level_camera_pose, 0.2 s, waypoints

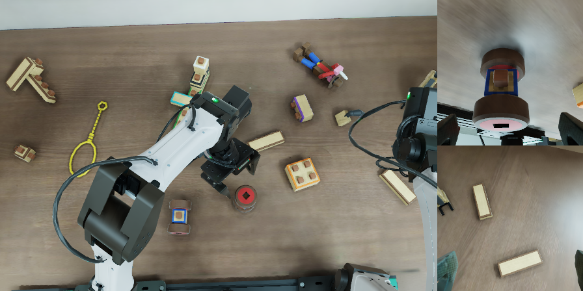R 433 673 237, 68 70 22, 31 0 -95, 85. L 46 805 213, 33 88 -35, 72 1 70, 73. Camera 896, 0 94 35, 100 0 0
R608668309568570522531500405085 L511701303533588465572501570073

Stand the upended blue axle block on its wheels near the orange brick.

R608668309567571521530500405086 L514705298534587464572500569073
